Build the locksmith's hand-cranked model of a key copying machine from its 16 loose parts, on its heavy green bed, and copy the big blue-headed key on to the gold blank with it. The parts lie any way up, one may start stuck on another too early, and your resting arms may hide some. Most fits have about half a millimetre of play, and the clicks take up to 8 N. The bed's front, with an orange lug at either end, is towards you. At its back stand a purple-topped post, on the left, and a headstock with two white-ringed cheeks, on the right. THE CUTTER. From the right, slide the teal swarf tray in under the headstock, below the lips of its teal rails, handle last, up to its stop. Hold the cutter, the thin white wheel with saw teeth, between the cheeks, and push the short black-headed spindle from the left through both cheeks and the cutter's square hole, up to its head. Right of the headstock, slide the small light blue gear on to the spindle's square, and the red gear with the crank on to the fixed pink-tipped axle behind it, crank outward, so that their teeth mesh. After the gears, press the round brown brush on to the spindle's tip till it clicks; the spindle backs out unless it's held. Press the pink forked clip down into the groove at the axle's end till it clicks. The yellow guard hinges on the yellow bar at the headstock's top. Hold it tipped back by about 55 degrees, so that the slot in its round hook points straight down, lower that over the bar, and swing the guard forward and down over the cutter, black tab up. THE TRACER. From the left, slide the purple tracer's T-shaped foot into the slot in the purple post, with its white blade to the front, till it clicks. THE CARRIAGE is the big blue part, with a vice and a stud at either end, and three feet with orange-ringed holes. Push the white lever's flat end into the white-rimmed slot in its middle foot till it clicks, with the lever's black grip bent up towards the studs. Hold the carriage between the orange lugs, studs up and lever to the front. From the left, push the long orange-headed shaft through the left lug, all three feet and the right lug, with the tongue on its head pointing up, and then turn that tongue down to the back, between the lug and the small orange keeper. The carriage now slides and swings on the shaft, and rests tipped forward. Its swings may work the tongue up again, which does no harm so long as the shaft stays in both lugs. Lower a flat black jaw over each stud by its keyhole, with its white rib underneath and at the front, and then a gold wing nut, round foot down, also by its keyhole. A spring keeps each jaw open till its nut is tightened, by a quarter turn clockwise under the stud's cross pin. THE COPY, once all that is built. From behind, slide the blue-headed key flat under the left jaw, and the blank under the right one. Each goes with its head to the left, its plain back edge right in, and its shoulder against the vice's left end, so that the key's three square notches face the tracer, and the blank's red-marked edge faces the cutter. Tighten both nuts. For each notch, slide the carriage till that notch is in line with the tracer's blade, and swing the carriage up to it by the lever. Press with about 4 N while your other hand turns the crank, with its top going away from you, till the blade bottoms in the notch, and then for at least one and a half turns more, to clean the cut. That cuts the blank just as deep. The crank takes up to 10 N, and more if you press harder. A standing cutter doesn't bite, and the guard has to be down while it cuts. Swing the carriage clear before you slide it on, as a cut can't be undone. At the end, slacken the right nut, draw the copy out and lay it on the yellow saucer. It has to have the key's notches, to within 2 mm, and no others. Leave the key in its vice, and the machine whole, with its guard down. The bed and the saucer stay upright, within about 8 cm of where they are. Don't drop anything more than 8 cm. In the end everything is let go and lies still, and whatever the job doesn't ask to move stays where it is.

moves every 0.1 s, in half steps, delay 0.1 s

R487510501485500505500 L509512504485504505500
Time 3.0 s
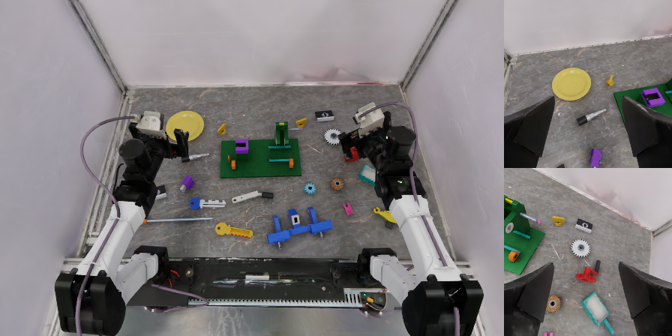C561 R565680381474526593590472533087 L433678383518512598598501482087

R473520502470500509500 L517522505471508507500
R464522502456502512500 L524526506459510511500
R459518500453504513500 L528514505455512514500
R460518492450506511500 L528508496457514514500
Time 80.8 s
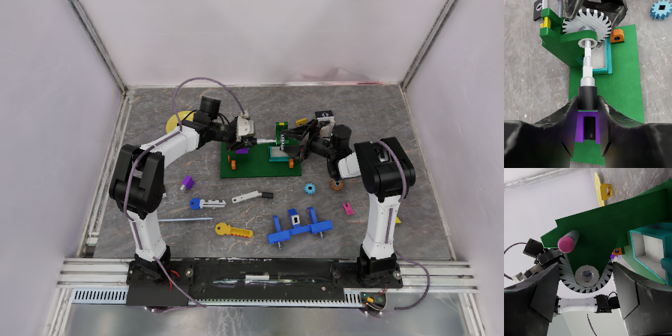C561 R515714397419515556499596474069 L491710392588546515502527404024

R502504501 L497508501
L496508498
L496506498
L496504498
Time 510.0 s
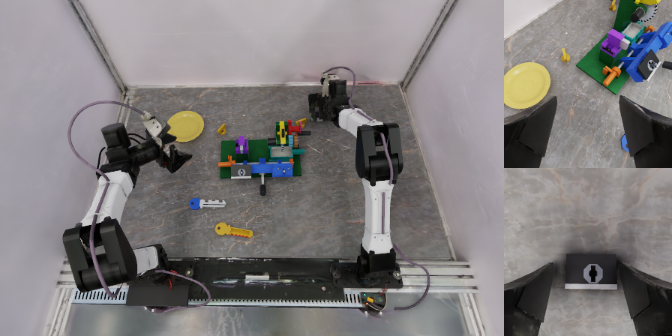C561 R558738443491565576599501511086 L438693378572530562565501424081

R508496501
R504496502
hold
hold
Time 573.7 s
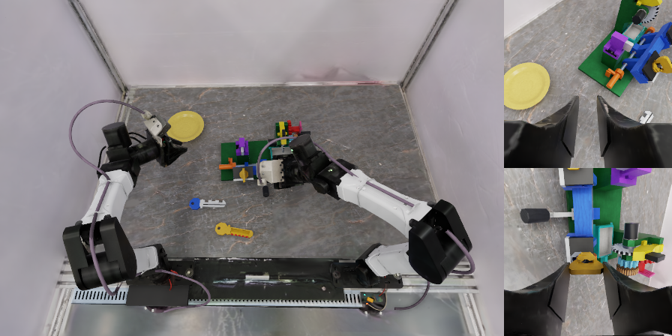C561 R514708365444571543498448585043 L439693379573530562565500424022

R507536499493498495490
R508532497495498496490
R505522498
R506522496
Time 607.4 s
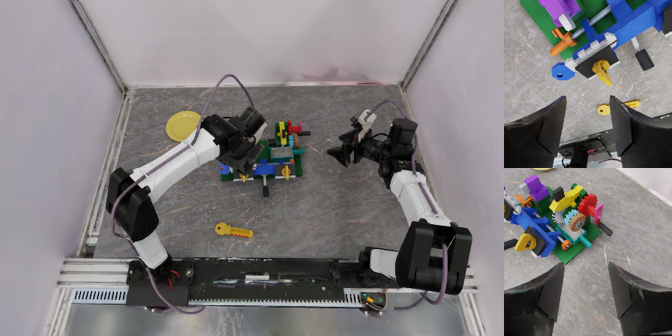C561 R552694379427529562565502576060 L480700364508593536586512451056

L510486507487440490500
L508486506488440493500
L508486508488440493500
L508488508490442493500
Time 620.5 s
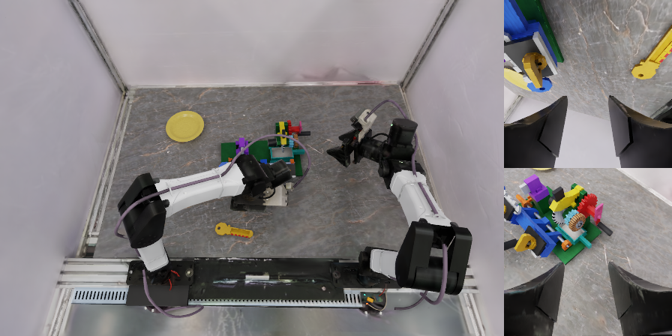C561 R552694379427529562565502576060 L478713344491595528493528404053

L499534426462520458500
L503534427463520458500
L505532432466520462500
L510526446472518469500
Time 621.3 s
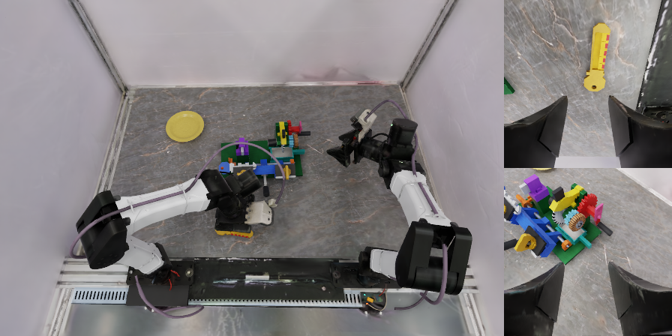C561 R552694379427529562565502576060 L474721326520598501488504401053

L510520487493510486500
L508520492496508490500
L504524495497508492500
L503524497496506494500
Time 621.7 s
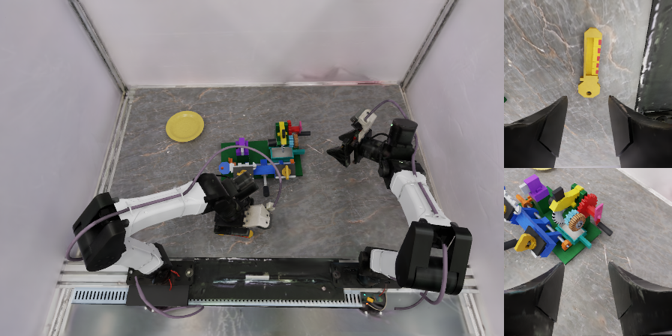C561 R552694379427529562565502576060 L474723325524597498486502401053

L503520497496506494500
L505516498498506495500
L503512497497506497500
L503510497497506497500
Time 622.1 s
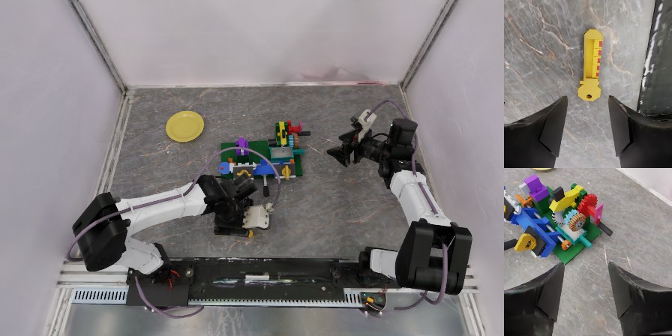C561 R552694379427529562565502576060 L474725325525597499486502401053

L502510496496506498500
L502510494496506498500
L500508496496506498500
L500508496
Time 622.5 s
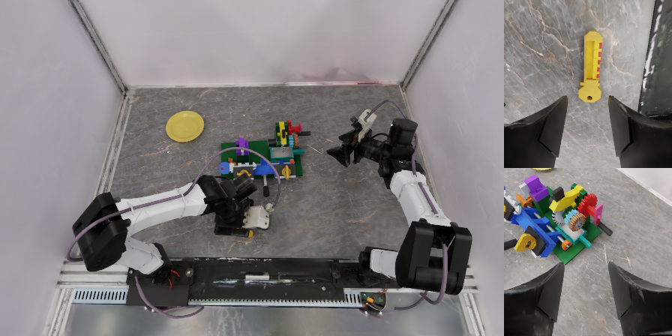C561 R552694379427529562565502576060 L475725325526597498485502401053

L499504497
hold
hold
hold
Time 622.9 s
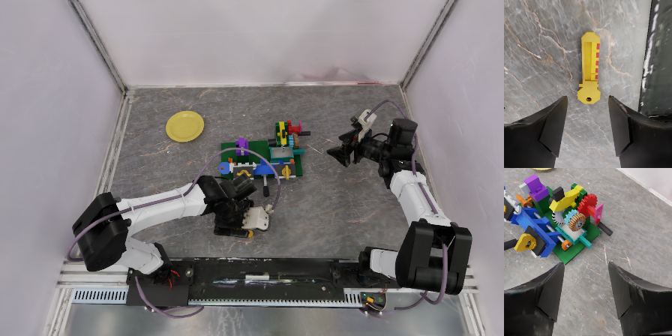C561 R552694379427529562565502576060 L475726324526596497483501401053

hold
L500520500
L500534500
L500544500
L501530503
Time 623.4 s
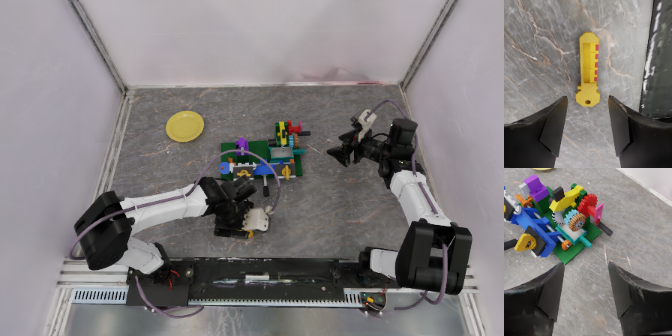C561 R552694379427529562565502576060 L474729324525597496483500401053

L506522507
L508516508502500494500
L504520506
L503516503
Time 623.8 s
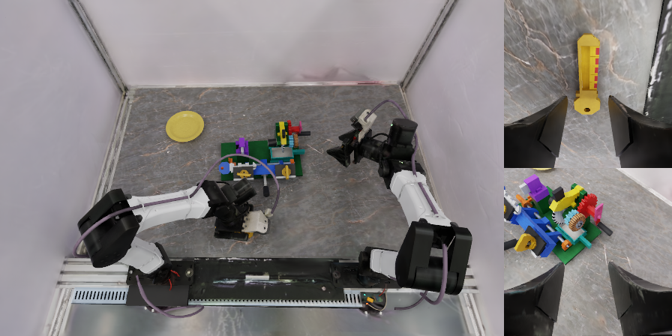C561 R552694379427529562565502576060 L474733324525597496483500401053

L503514503
L504514502
L502516501
L499516502
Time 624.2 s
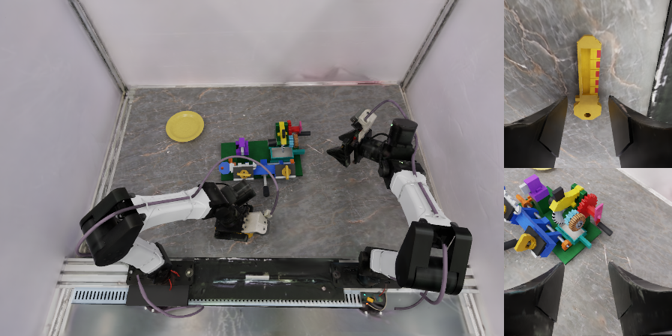C561 R552694379427529562565502576060 L474736324526597495483500401053

L501508503
L503502503
L504500502
L504500502
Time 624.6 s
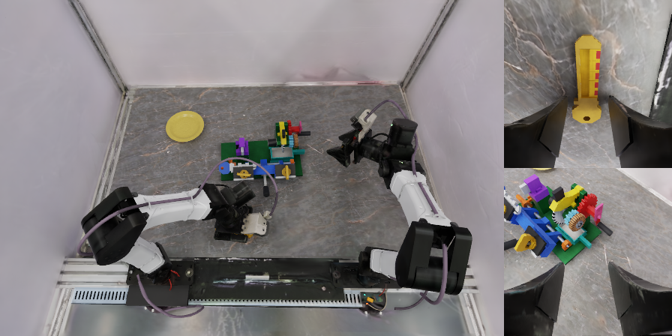C561 R552694379427529562565502576060 L473737324525597495483500401053

L504500502
L504500502
L504500502
hold
L504500502
L504500502
L504500502
L504500502
hold
L504500502503502499460
L502500501500502500460
L498500499499502502460
L494500498498500504469
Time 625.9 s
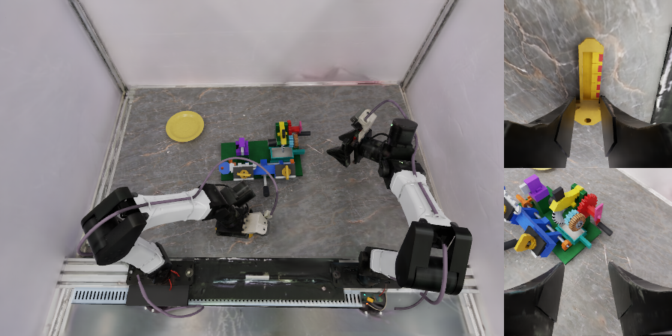C561 R552694379427529562565502576060 L474737325527596496483501402031

L494500498498500504469
L494500498498500504469
L494500498
L494500498
L494500498
L495500496
L494500498
L494500498
L494500498
L494500498
L494500498
L494500498
L494500498
L494500498
L494500498
R480492511512492497500 L496476494
R462488523527482492500 L498454490
R445482531540474489500 L503430497494490498490
R433480535547468487500 L511408509491478490490
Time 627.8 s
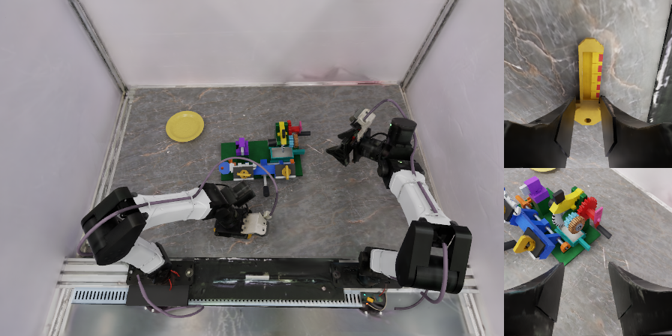C561 R550694381426527561563498578060 L473736324524597494483499402031

R431476534550468489500 L520410519487466484490
R428470530555468489500 L519424521480456481490
R426468525556468491500 L513444521476452481490
R424466520558468492500 L511452515471450481490
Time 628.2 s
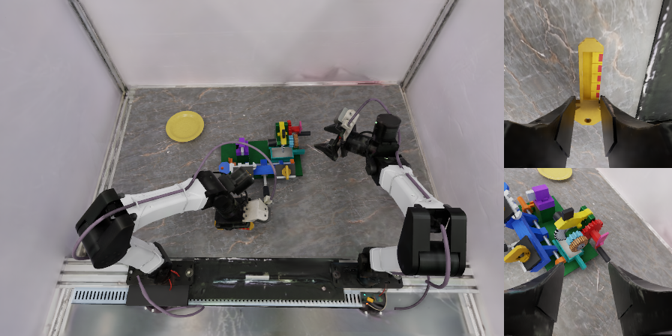C561 R540692385419520555551479584060 L475726327530595493495495400031

R423466513558468492500 L516452518472452479490
R423468508557468494500 L522450520470452479490
R421470501557470494500 L523450523471452477490
R421470497556470496500 L522448525469452476490
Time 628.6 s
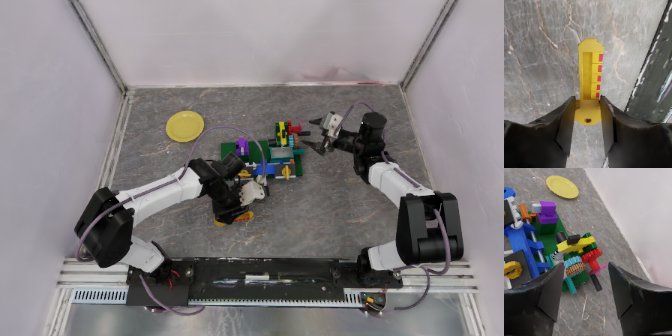C561 R529689388411511545537458583060 L475722331538592490517482403031

R421470492557470498500 L520446526469452476490
R421470486557470498500 L519442528470452474490
R421472482556472500500 L517440531470452474490
R421472475556474502500 L517436531470454474490
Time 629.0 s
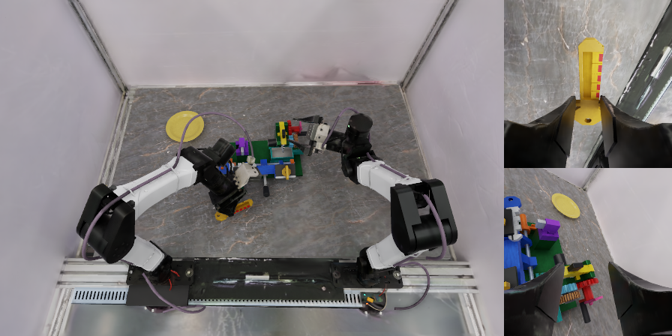C561 R518686387406503533525439576060 L475717336548587488537468413031

R419472470555474504500 L516434535470454474490
R420476468554476506500 L515432537470454472490
R425480477542482505500 L510430537469454471490
R429482487531488504500 L508428538469456470490
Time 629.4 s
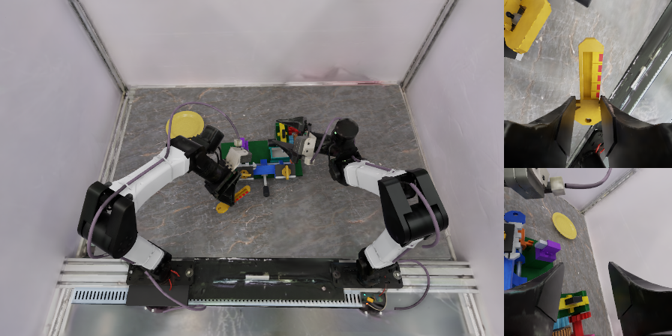C561 R506684383402496520516424563060 L475711342558581490552454428031

R440482498521496502500 L509426541469456470490
R447478508516500503500 L510426543470456468490
R466482514512504503500 L515428547468458467490
R480488516506506502500 L521430552469458465490
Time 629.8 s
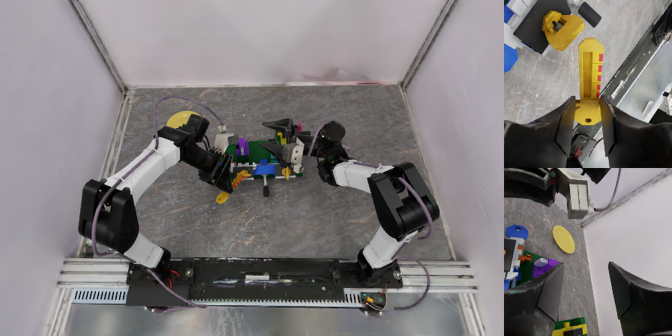C561 R497682380401493512513418557060 L474705349567574494561440448031

R492494514504506502500 L531434559469458465490
R495494513504506502500 L538438564469460465490
R493494510504504502500 L546438572472460464490
R493494510504504502500 L549438579473460462490
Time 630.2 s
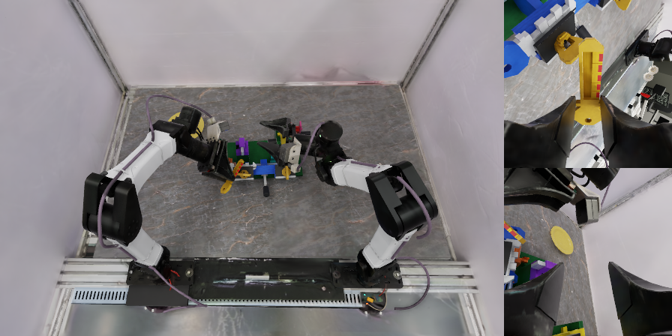C561 R496682381401493513513418556060 L476701357575566497562427472031

R494494508 L546438580471462461490
R496494505 L544434582471464461490
R498496504 L540432584470466459490
R499496502 L537430583470468459490
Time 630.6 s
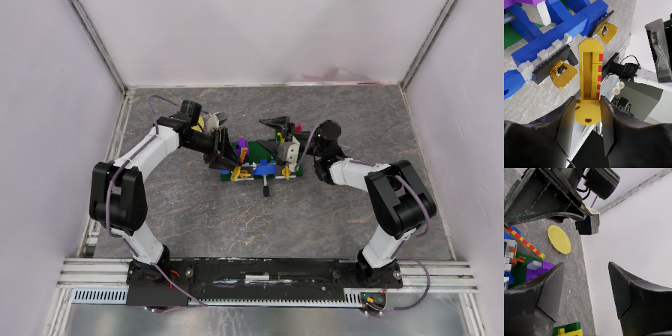C561 R495682382401493514514418555060 L481699366583556501557418496031

L534428579468472458490
L529426580467476460490
L524426577467478460490
L518428571469482461490
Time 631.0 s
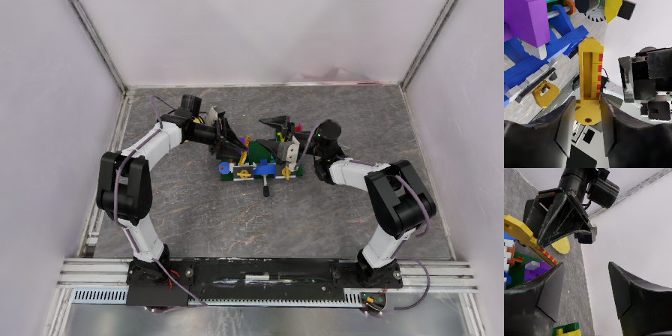C561 R495681382401492515515417554060 L484696377589546505544413521031

L513434551477486466490
L509434545480490470490
L509436541483494473490
L505438539485496474490
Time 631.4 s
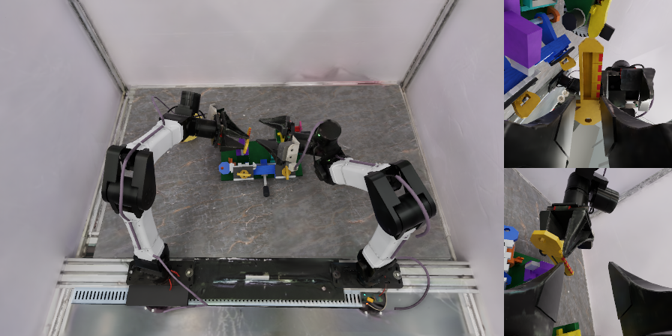C561 R495681382401492515515417554060 L486694384593537506532413539031

L504446536489496476490
L500448530490496478490
L499448528492498479490
L499450528493500482490
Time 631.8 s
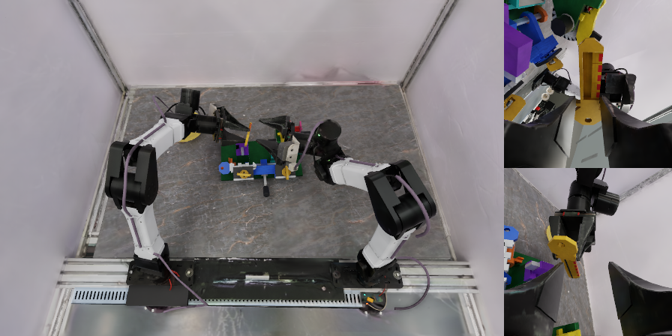C561 R495681382401492515515417554060 L487692388595531506524416549031

L499452528493500482490
L499454523496500483490
L498454514502500486490
L498456510505502487490
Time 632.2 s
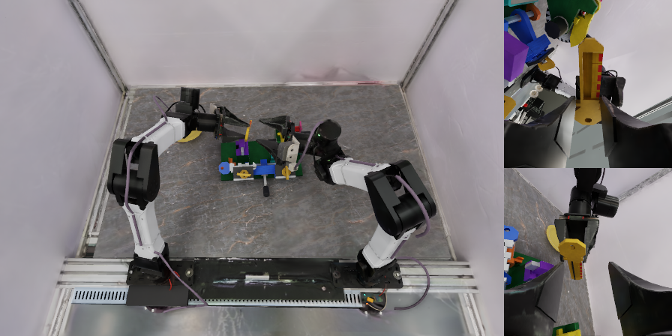C561 R495681382401492515515417554060 L487691391596528506520419555031

L497460507508502491490
L496464505508504491490
L496464505508502492490
L496466505508502492490
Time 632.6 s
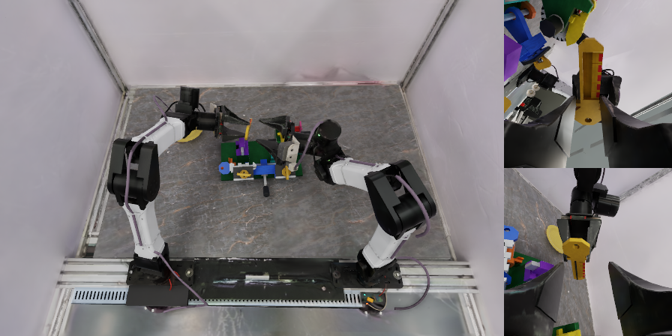C561 R495681382401492515515417554060 L487690392596526506518419556031

L498472504507502494490
L500480500506502496490
L501488498
L501494498
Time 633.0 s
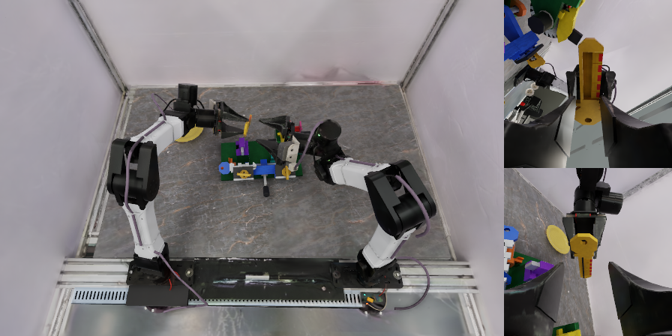C561 R495681382401492515515417554060 L486687392597522505516417554031

L501496498
hold
L501496498
L501496498
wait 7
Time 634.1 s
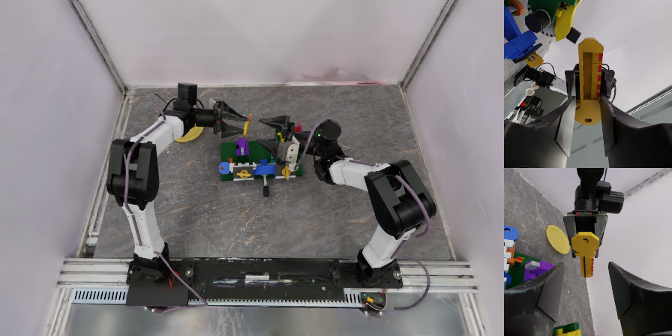C561 R495681382401492515515417554060 L486686392597522505516417553031

hold
L500504500
hold
R484500502501502498500 L500504500
R472500504
R465500505499504497500
R469508511497506497500
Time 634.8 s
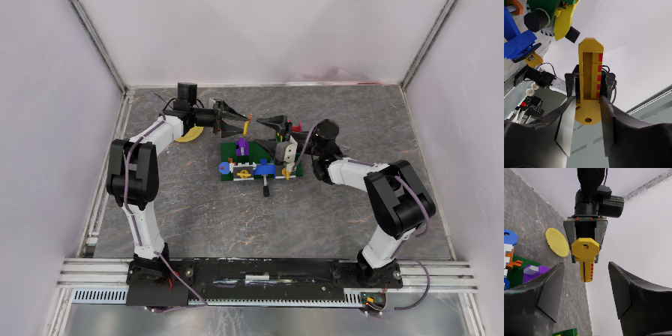C561 R492680381401492513514416553060 L486686392597522506516417553031

R478516517495508496500
R483520519494508498500
R491518516494508498500
R490516513494508498500
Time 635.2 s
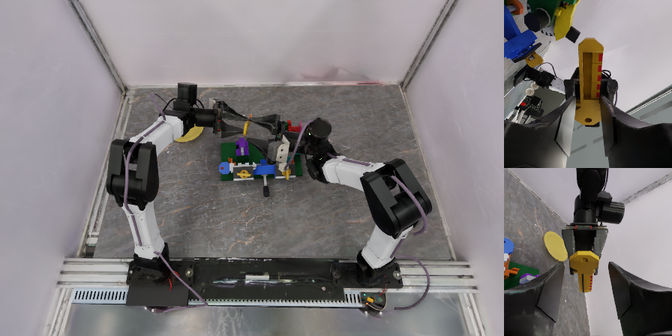C561 R488679382401492513514416553060 L486686392597522505516417553031

R488510512496506498500
R484508513496506498500
R488510512496506498500
R495514513495506496500
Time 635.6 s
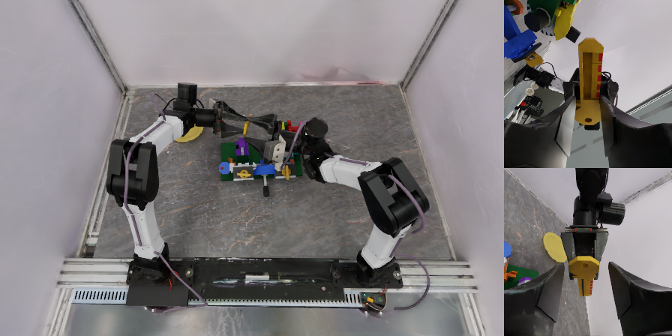C561 R486679382401492514514416552060 L486686392597522505516417553031

R500516511495506496500
R502516512497506497500
R502514510496504498500
R501514509
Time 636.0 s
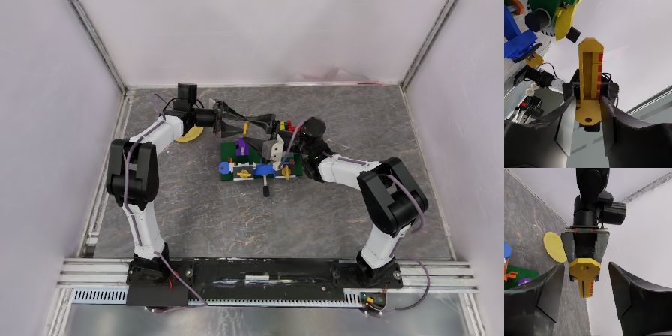C561 R485679382401492514514416553060 L486686392597522506516417553031

R501512507
R502508505
R501502503
hold
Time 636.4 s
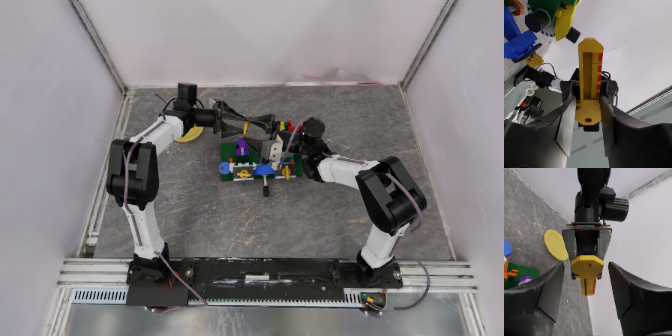C561 R485681383401493516514417554060 L486686392597522506516417553031

R502500501500500500460
R500500500500500500460
R500500500500500500460
R501502498498500499462
